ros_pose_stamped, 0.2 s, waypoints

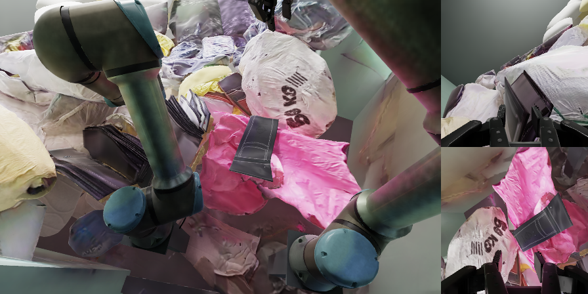R 468 -43 616, 22 -26 -94, -70 63 -34, 46. L 546 661 369, 19 95 -24, 66 -31 -68, 38. Camera -89 -19 867, 52 14 -84, 21 -98 -3
right_pose: {position: {x: 0.4684, y: -0.0427, z: 0.6156}, orientation: {x: -0.397, y: 0.901, z: -0.165, w: 0.050}}
right_gripper: {position: 0.0463}
left_pose: {position: {x: 0.5460, y: 0.6607, z: 0.3685}, orientation: {x: -0.753, y: -0.228, z: -0.293, w: 0.543}}
left_gripper: {position: 0.0380}

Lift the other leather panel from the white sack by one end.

right_pose: {position: {x: 0.4683, y: -0.0427, z: 0.6157}, orientation: {x: -0.397, y: 0.902, z: -0.165, w: 0.049}}
right_gripper: {position: 0.0458}
left_pose: {position: {x: 0.5461, y: 0.6609, z: 0.3685}, orientation: {x: -0.752, y: -0.229, z: -0.294, w: 0.544}}
left_gripper: {position: 0.0000}
